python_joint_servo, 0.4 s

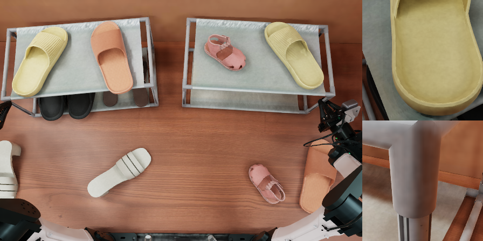R joints -42 125 66 42 -63 -15, 464 -472 126, 92 37 -13, 37 -93 -1, 12. L joints 50 118 116 -56 57 56, 412 535 279, 84 -31 -45, -36 -93 -2, 93. Camera 152 6 969, 28 0 -96, 1 -100 0
right.servo_j([-0.738, 2.184, 1.147, 0.740, -1.106, -0.263])
right.gripper.move(0.012)
left.servo_j([0.874, 2.064, 2.027, -0.985, 1.000, 0.970])
left.gripper.move(0.093)

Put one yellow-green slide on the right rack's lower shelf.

right.gripper.move(0.000)
left.servo_j([0.799, 2.052, 1.872, -0.788, 0.950, 0.872])
